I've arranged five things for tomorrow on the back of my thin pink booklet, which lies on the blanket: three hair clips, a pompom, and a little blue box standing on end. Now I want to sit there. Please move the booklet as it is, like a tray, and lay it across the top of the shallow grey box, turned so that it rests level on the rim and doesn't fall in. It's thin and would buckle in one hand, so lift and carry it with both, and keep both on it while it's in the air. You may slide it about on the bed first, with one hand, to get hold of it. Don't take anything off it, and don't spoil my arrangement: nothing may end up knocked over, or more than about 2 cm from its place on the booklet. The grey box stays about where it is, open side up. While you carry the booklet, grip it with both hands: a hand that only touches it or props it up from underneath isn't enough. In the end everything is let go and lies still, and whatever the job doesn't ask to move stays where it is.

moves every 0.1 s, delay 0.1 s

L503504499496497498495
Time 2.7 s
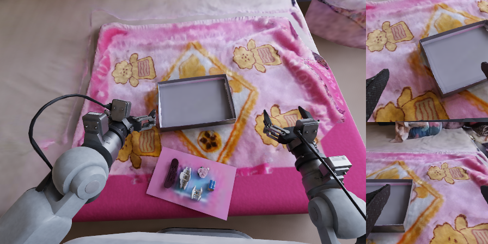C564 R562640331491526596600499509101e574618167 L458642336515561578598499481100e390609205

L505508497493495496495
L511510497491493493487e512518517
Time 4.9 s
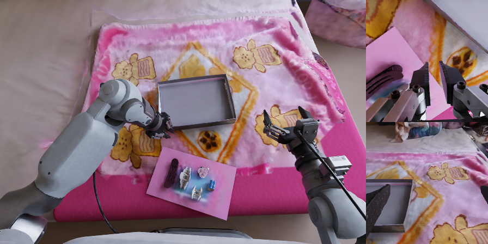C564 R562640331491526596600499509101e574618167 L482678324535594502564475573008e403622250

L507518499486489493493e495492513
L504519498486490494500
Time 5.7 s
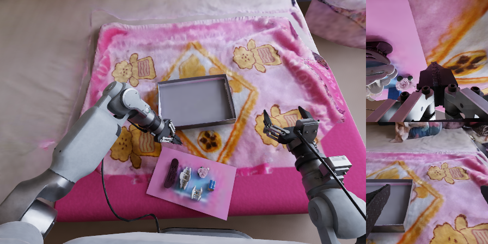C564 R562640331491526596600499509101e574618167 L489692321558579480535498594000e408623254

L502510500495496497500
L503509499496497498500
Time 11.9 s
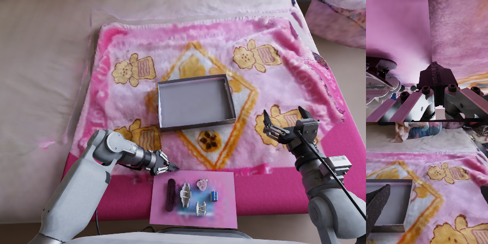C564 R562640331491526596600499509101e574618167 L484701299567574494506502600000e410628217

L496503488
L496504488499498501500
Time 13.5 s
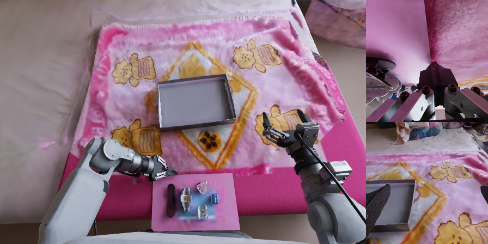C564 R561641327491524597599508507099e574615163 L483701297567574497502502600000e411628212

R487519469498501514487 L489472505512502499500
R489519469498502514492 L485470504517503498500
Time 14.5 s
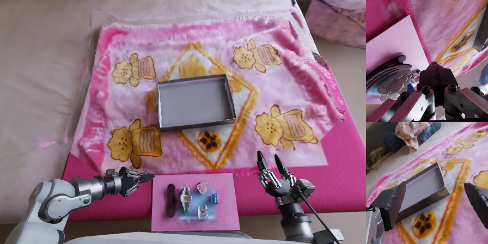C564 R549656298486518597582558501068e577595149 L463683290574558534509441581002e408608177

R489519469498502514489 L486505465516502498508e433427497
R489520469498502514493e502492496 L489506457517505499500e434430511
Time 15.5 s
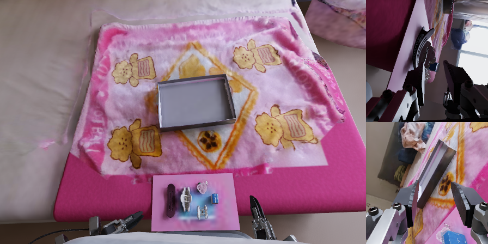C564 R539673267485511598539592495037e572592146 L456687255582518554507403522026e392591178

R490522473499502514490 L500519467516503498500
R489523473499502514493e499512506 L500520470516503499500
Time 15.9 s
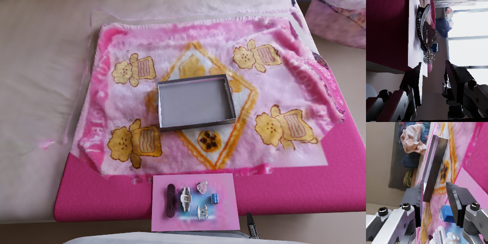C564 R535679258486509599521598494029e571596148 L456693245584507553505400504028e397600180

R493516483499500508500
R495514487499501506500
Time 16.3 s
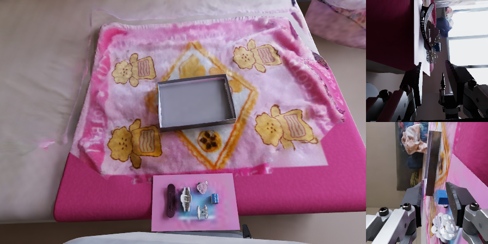C564 R534685251488507599507600494029e570600150 L456693246584507553506400504028e397601181

R494510491499499504500 Le493499506
R497509493500500502500
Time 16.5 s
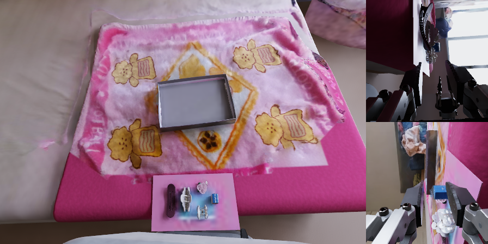C564 R532688249487508599504600493029e571601151 L456693245584507553506400504028e397601181

R498509494
R497510494e505509507
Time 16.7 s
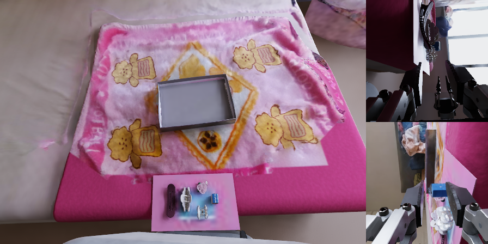C564 R532690247487507599503600494029e570603152 L456693245584507553506400504028e396601182

R498508495e508507507
R496506495500499501500
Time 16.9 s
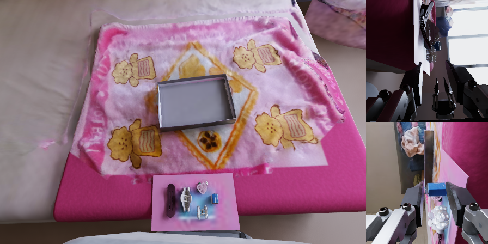C564 R531691246487507599502600494029e571605154 L456693246584507553506400504028e396601182

R498506495
R498506495
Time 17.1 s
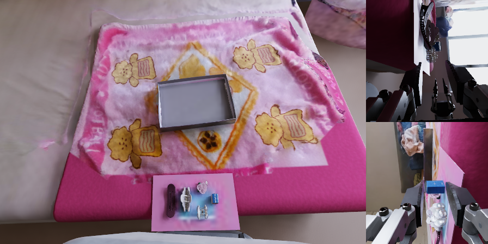C564 R531692245487507599502600493029e571605154 L456693246584507553506400504028e396601182

R498506496 Le495499505
R499504498e504504504 Le495499505
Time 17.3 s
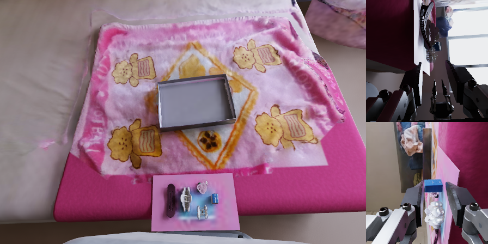C564 R531693244487507599502600493029e571606154 L456693246584507554506400504028e396601183

Re505502503
hold
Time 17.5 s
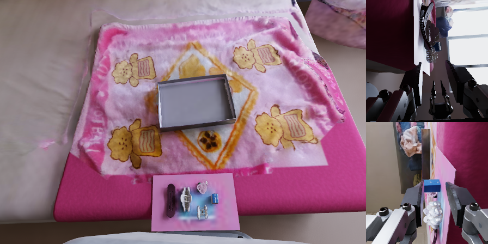C564 R531693244487507599501600493029e571606155 L456693246584507553506400504028e395601183

hold
hold
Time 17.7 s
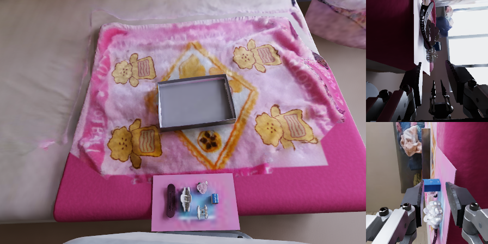C564 R531693244487507599501600493029e571607155 L456693246584507553506400504028e395601183

R501508502500499501500 L501509500
R502517504 L503518500500499500500
R502518509 L507518503
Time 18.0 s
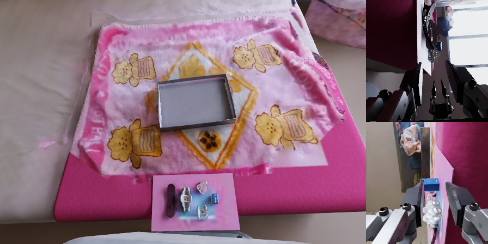C564 R531696245486507599501600493029e571609157 L456696246584507554506400504028e397604184

R499515511 L510515505500499499500
R499508508 L506507505
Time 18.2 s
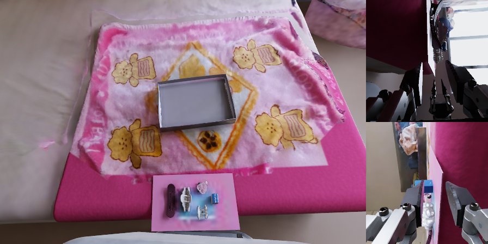C564 R531699247486507599501600494029e570611159 L458700247584507554505400504028e399607185

R499504508501500500492 L507503504501500499493
R499502510501500500492e504507508 L508502505501501499493
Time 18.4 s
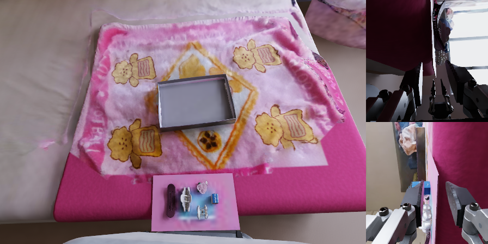C564 R531700249486506599501600494025e570613161 L459700248584506554505400504024e400609186

R498501511501500501494e505507508 L510501506500500499495
R498501508 L507500504
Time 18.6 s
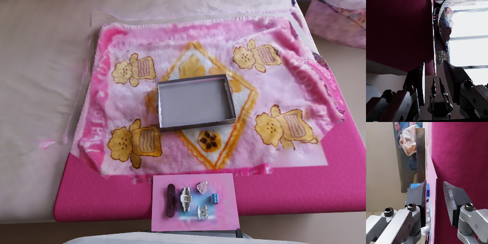C564 R531700251486505599501600495021e571614162 L461701249584506554505400504022e401609186

R499501507500500500489 L507499503501500499489e497501505
R499501507500500500489 L507499504501500499489e497502507
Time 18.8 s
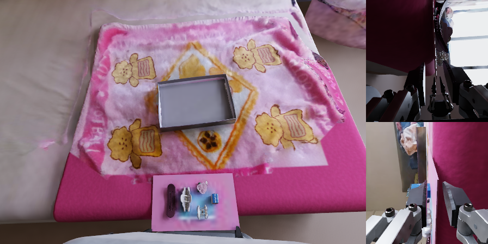C564 R530701252486505599501600495016e571615162 L462701249584505555504400503016e400610187

R499500508501500500492 L507500504500501499492
R499500508 L506499504
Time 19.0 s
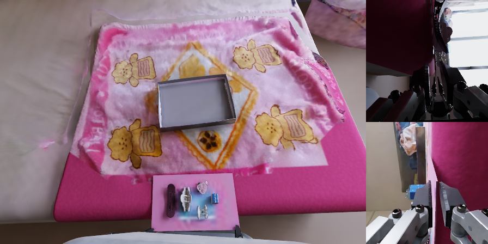C564 R530701253486505599501600495011e571615163 L463701250584505554504400503011e400610188

R499500505 L504498504
R499500502500500500490 L502498502501500499490
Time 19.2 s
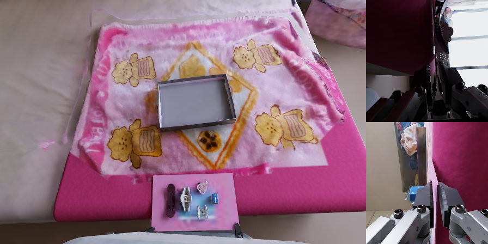C564 R531701254486505599501600495011e571616163 L464701250584505554504400503010e400610188

R499499501500500500490e503502503 L501499501501500500490
R499500501500500500495e503502503
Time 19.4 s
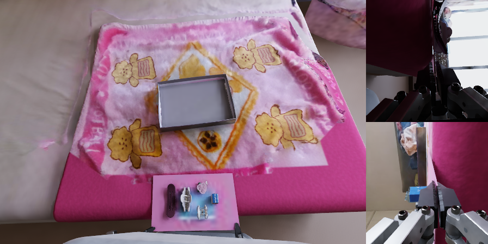C564 R530701254486505599501600495003e571616164 L464700251584504554503400502003e400610188

hold
hold
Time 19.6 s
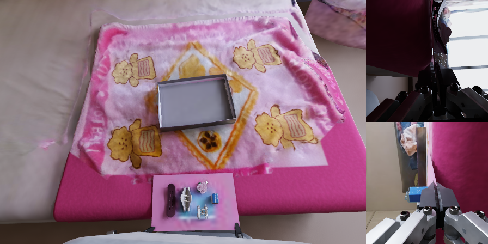C564 R531701255486505599501600495003e572616164 L464700251584504554503400502003e400610188

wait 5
R499495500501500500498 L501497500500500499499
R499491500 L501493500
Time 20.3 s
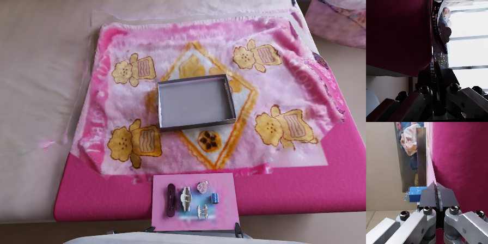C564 R531700255486504599501600496003e572616164 L464700251584504554503400502003e400610188

R499484501502500501498 L501485500501500498499
R499480502503499501498 L501480501
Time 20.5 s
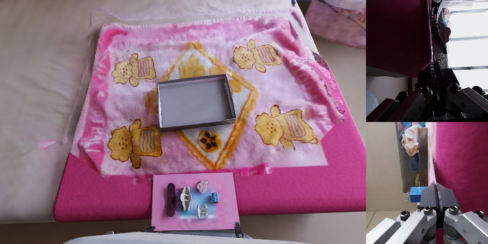C564 R531698255486503599501600497002e573615163 L464698251584503554502400502003e399609187

R500475506503499501499 L502474504502499498499
R501471509503498501499 L503471506502499497499
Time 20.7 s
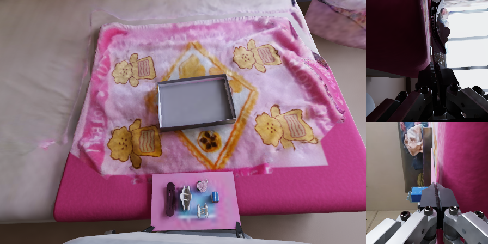C564 R531694256486502599500600498002e575613162 L464694252584502555502400502002e398606186

R502471516502497500499 L505471510501498498499
R503473523501496500499 L505474514501497499499
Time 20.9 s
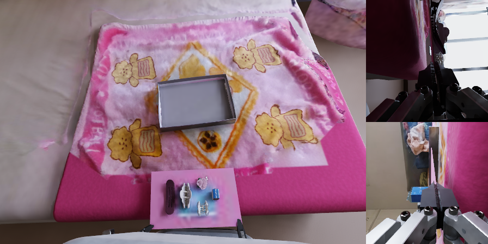C564 R531689259484501599500600499002e579611161 L465689253583501556501400501002e396603184

R503478529501495501499 L506478518501496499499
R504484532501495501499 L507484521501495499499
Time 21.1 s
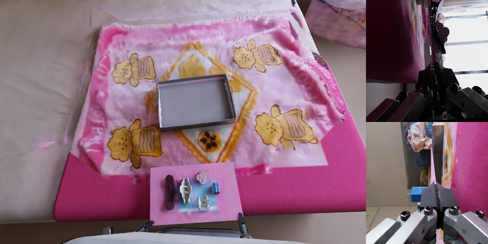C564 R532685264481502598500600498002e583609161 L466685257581501559500400502002e395600183

R504488535502495500499 L508489523501495499499
R504490536502494500499 L508491523501495499499
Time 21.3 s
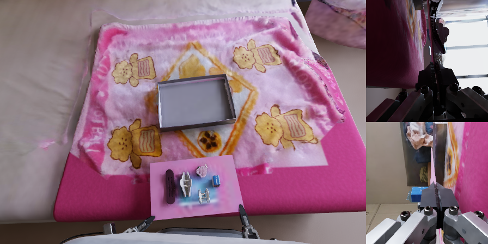C564 R533684271478502597500600498002e587610164 L467684261579501561500400502002e395600182

R504492536502494500499 L508493523501494499499
R504493536502494500499e511506514 L509494523501494499499
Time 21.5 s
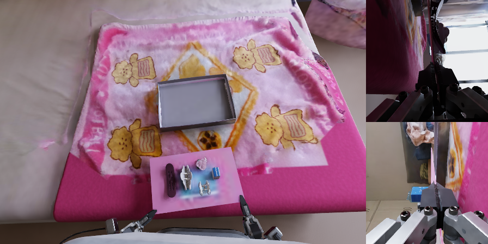C564 R534683278473501596500600499002e590611167 L468683265576501565500400502002e397601181

R504494536501494501499e509507514 L509495524501495499499
R505494536501495501499 L509495524502495499499
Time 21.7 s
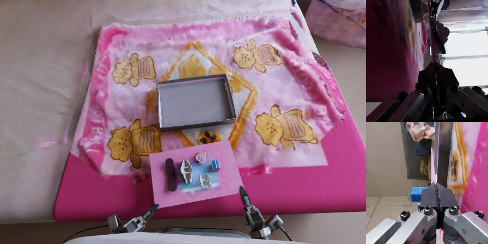C564 R535683285470502595500600498002e593612170 L470683270574502568500400502002e399602180

R504494536502495500499 L509495524502495500499
R504495536501495500499 L509496524501495500499
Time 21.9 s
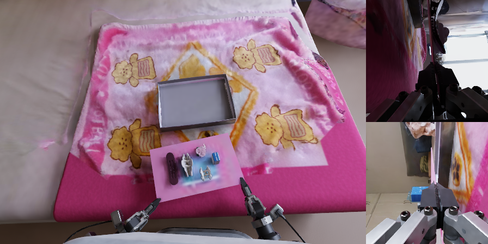C564 R535683292466501594500600499002e595614173 L471683274571501570500400501002e400604180

R504496536501494500499 L509496525501495499499
R504495536501494500499 L509496524501495499499
